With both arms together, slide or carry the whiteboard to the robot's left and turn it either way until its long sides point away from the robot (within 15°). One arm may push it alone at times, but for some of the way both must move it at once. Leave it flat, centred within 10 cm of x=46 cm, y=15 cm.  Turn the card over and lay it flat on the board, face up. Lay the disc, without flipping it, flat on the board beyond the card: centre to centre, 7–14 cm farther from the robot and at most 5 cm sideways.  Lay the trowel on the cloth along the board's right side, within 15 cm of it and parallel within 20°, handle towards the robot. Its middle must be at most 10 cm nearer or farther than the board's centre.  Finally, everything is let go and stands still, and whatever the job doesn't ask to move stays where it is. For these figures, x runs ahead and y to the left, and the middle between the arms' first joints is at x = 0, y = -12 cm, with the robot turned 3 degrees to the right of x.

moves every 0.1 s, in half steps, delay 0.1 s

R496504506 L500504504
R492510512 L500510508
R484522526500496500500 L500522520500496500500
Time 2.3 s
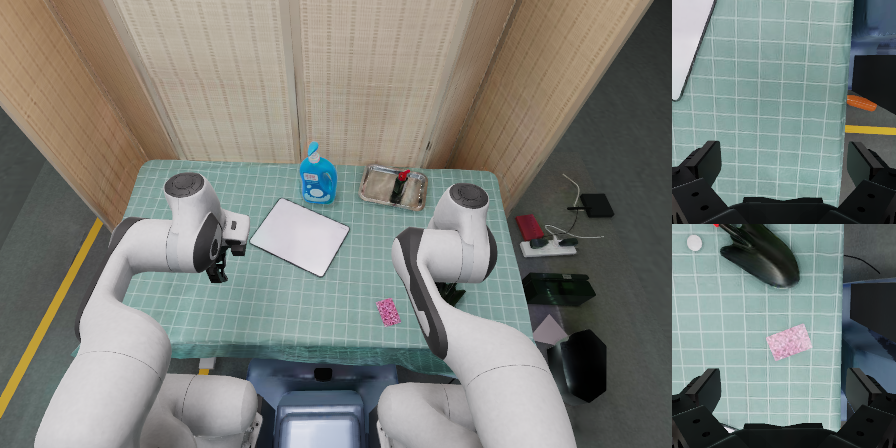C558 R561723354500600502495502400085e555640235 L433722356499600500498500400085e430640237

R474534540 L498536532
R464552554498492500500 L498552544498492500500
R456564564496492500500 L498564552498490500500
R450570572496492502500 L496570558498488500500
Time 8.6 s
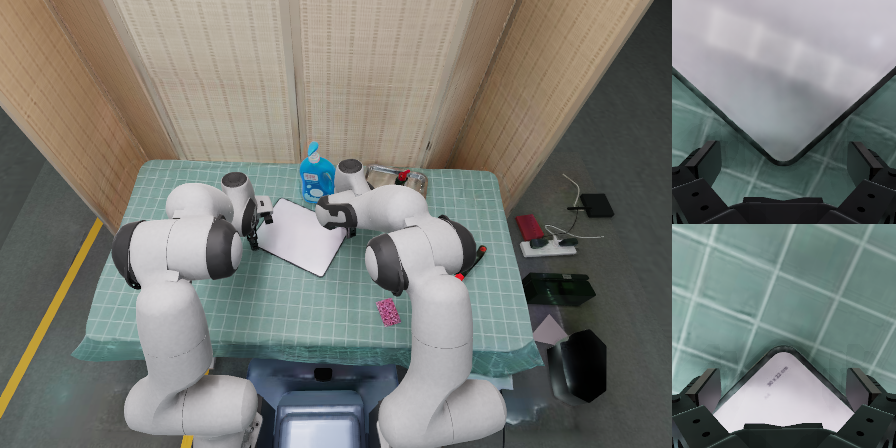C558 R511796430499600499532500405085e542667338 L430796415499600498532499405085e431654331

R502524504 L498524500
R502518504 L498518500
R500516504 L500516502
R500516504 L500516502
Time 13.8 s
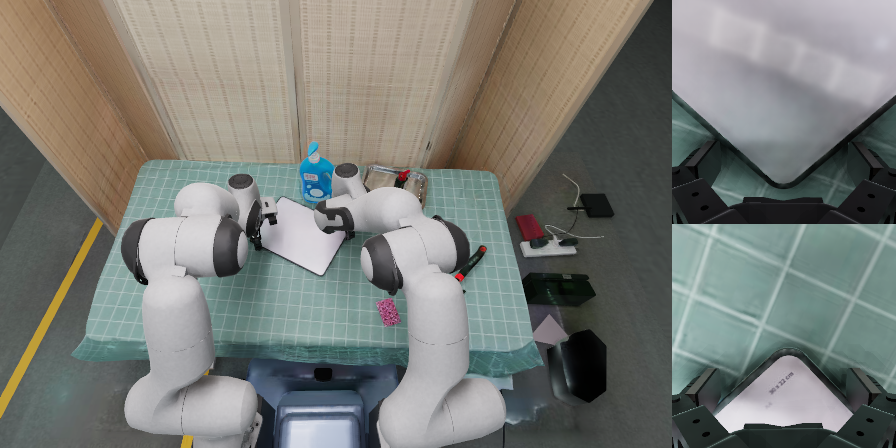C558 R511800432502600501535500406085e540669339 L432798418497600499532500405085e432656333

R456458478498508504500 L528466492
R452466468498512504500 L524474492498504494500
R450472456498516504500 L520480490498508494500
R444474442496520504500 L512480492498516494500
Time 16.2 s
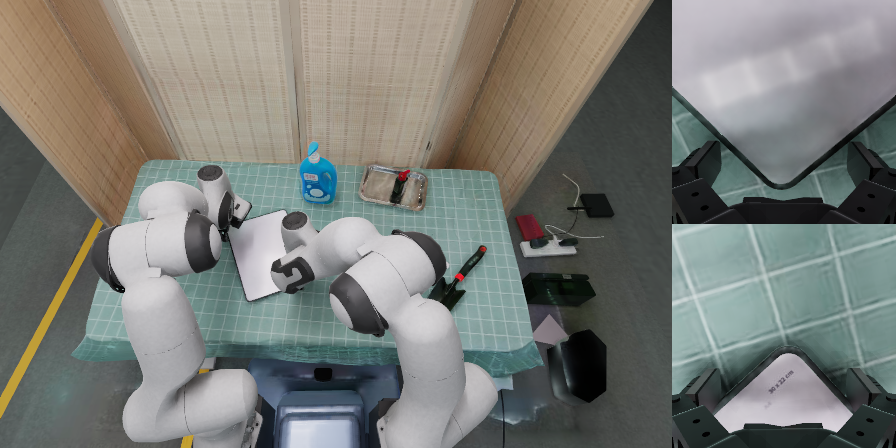C558 R476799380504600496463498407085e522654317 L410793423496600503461501408085e420656332

R418460452510536510500 L512506470490532494500
R420462452508536510500 L512506468490534494500
R422462454508536510500 L512506468490534494500
R422466456508536510500 L512508466490534494500
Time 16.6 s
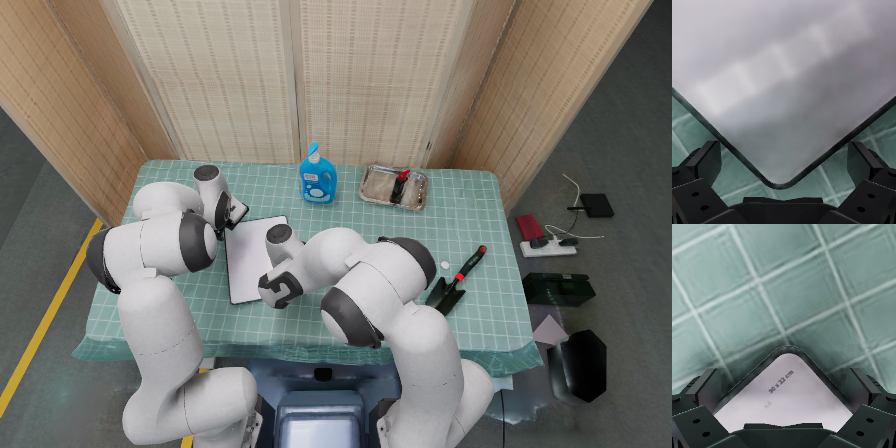C558 R468799371504600497450499413085e518653313 L408793423496600504449501414085e418657332

R422470458508536508500 L510512466490534494500
R432472466508532508500 L510514466490530494500
R440476474508526508500 L510516466490526494500
R456480488506520508500 L510514468490520496500
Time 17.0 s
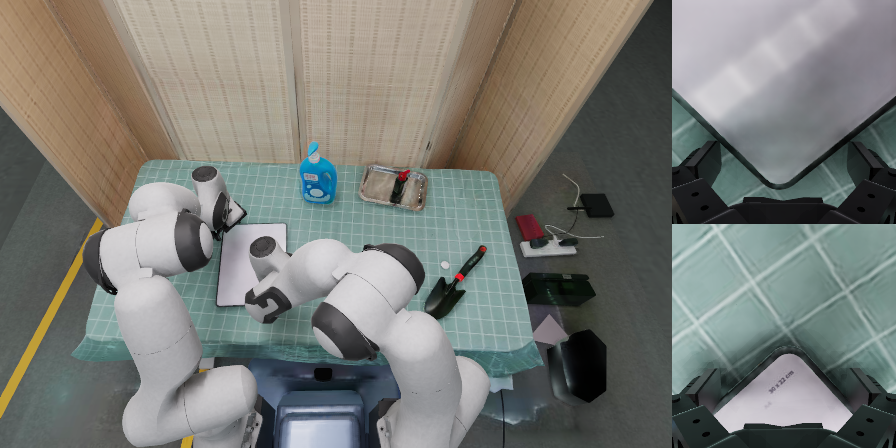C558 R458799362504600498438501422085e514653309 L407794423496600503437500423085e416657332

R468484500506516508500 L510514472492514496500
R482490510504512508500 L508516474492510496500
R488496516504508508500 L508518476492506494500
R492500518504508508500 L506518478494506494500
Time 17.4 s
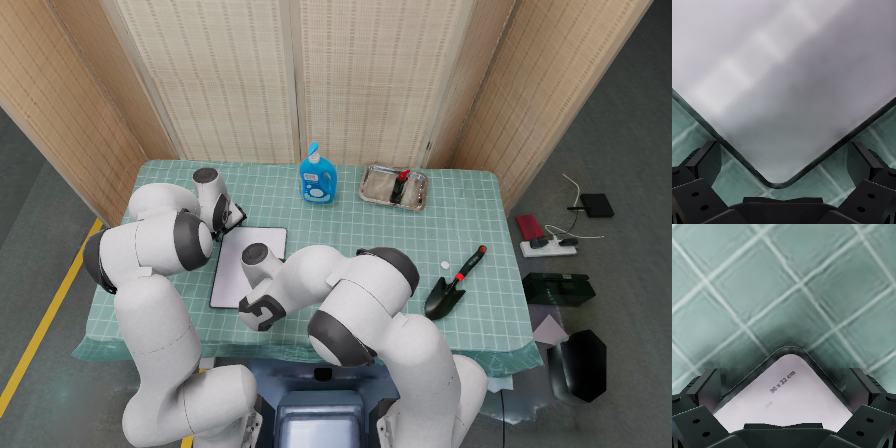C558 R454799358503600498434501425085e512653307 L407796422496600503432499426085e415658333

R494500518504506508500 L506518478494504496500
R494498518504506508500 L504516478494504496500
R494498518504506506500 L504514478494504496500
R496498516504506506500 L502512480494504496500
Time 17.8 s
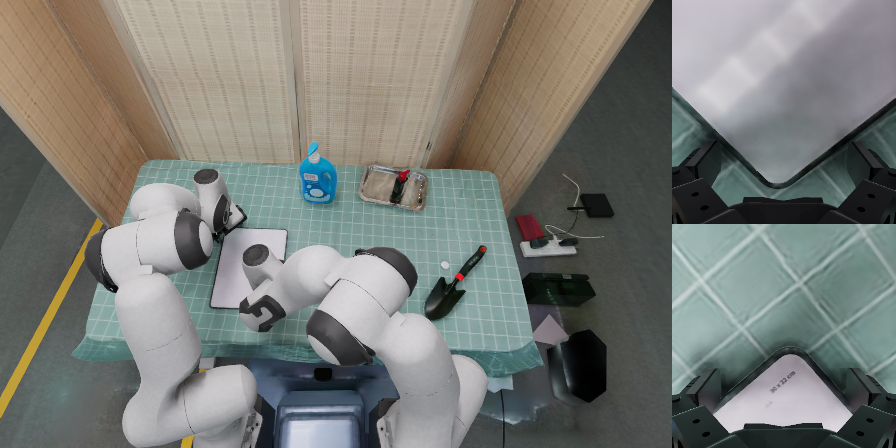C558 R454801358503600499433501425085e512654307 L407798422497600502432499426085e415659334

R498498514504506506500 L500510480494504496500
R502496508504506506500 L496506486496504496500
R508496502504506506500 L492502494496504496500
R514492496504506506500 L486496498496504496500
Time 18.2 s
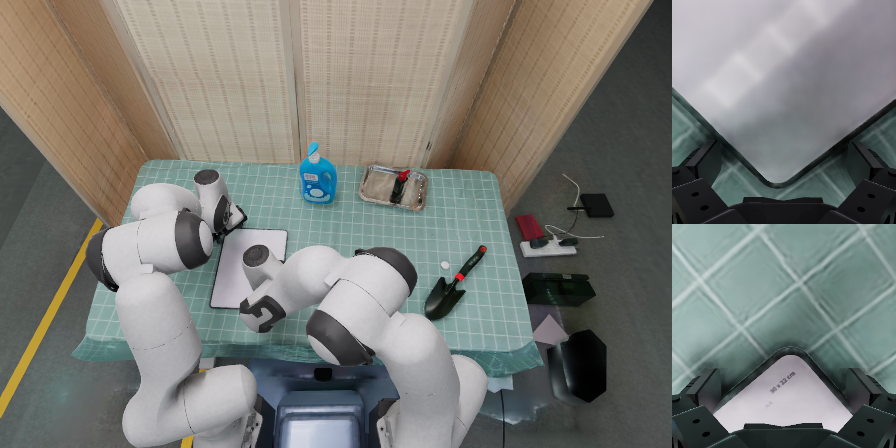C558 R454801358502600499433501425085e512654307 L407799422497600501432499426085e415660335

R520486490502506506500 L480492504496504496500
R524472486502506504500 L476476506496504496500
R526458482500506502500 L474464508496504496500
R528432480500506502500 L476438506496504496500
